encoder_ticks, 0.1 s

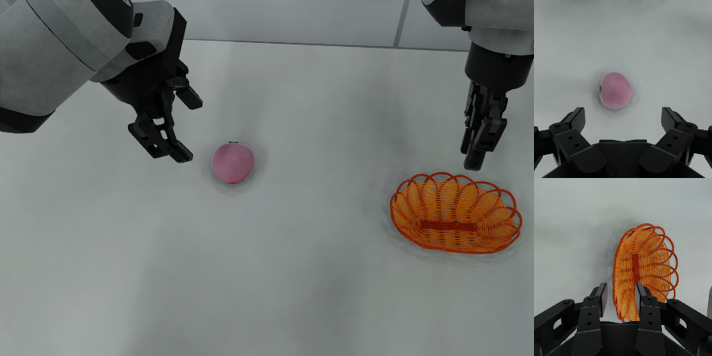R joints -1 19 2 -122 1 120 49, 476 -241 102, -36 2 -93, -93 6 36, 32. L joints -12 9 8 -140 -49 139 81, 469 143 112, 0 -48 -88, -100 0 0, 85. Camera -36 -6 772, 55 5 -83, 9 -100 0
2038,2260,2067,658,2059,3410,2604,32,1907,2145,2139,455,1486,3634,2970,85

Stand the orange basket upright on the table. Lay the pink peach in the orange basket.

2041,2306,2069,713,2066,3372,2616,32,1911,2193,2134,494,1451,3624,3004,85
